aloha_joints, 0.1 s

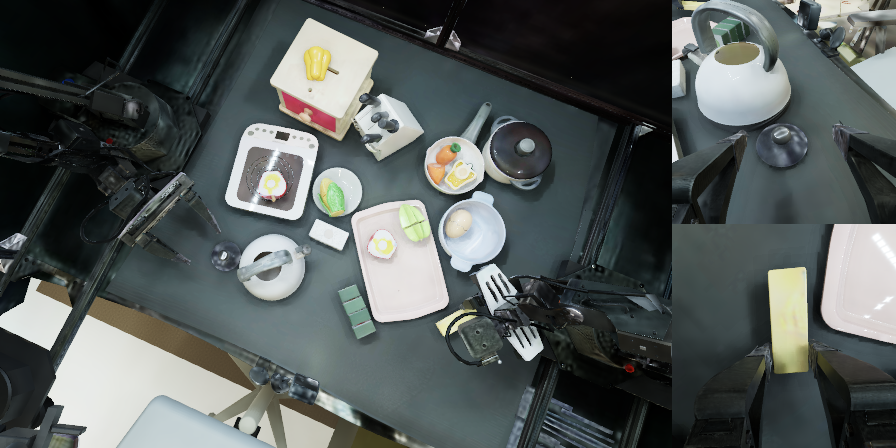R joints 5 -16 64 31 29 -70, -76 -244 34, -28 24 -93, 63 77 0, 27. L joints -83 19 83 -62 -80 -12, -156 258 61, -31 -91 -28, -95 32 0, 66. Camera -120 8 721, 14 6 -99, 40 -92 0
[-1.447, 0.336, 1.454, -1.085, -1.392, -0.202, 0.99, 0.087, -0.282, 1.110, 0.549, 0.509, -1.226, 0.40]

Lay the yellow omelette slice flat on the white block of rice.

[-1.452, 0.332, 1.458, -1.094, -1.393, -0.196, 0.99, 0.098, -0.340, 1.032, 0.407, 0.590, -0.984, 0.35]
